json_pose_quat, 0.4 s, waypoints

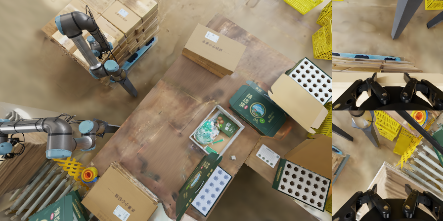R -369 -596 471, -11 -7 -99, 22 -98 5, 87. L -314 518 43, 0 0 -100, -31 -95 0, 87. Camera 689 -138 1547, -5 16 -99, 95 30 0
{"right": {"position": [-0.369, -0.596, 0.471], "rotation": [0.029, 0.992, 0.108, -0.056], "gripper": 0.087}, "left": {"position": [-0.314, 0.518, 0.043], "rotation": [0.000, -0.988, 0.155, -0.002], "gripper": 0.087}}

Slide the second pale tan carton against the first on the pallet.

{"left": {"position": [-0.366, 0.522, 0.046], "rotation": [0.000, -0.984, 0.177, 0.002], "gripper": 0.088}}
